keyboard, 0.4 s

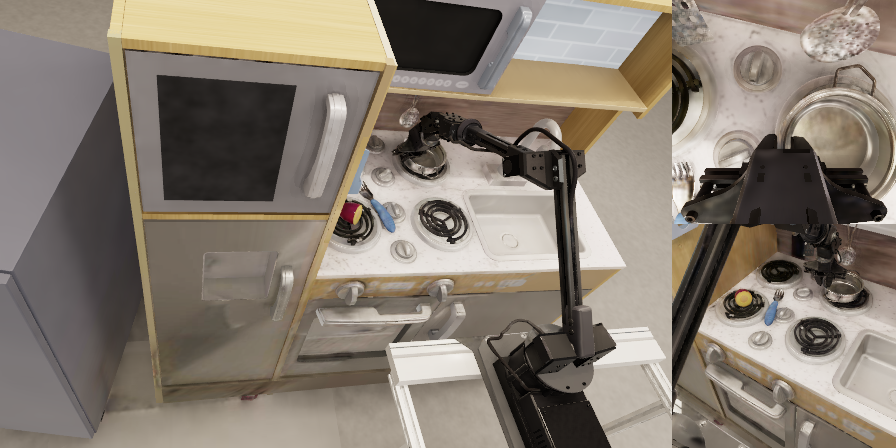R 320 720 767, -14 92 38, 93 -1 38, 11. Camera 767, 18 78 60, 97 -22 0

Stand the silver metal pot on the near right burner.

> d3 r14 s13 x11
